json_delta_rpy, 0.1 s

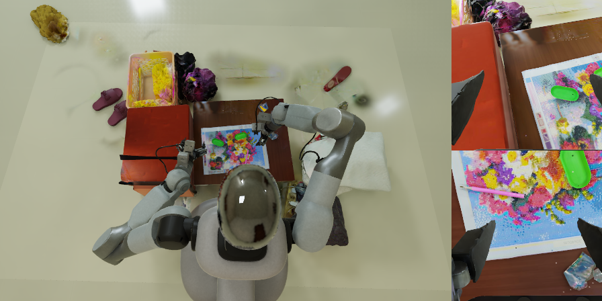R 486 -113 144, -5 29 -95, 100 -4 -7, 75. L 426 214 265, 82 -10 -56, -15 -99 -4, 92. Camera -1 49 1401, 31 1 -95, 3 -100 0

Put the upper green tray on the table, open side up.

{"right": {"position": {"x": 7.5, "y": 7.2, "z": -10.0}, "rotation": {"roll": 1.2, "pitch": -0.1, "yaw": 2.7}, "grip": 0.75}}
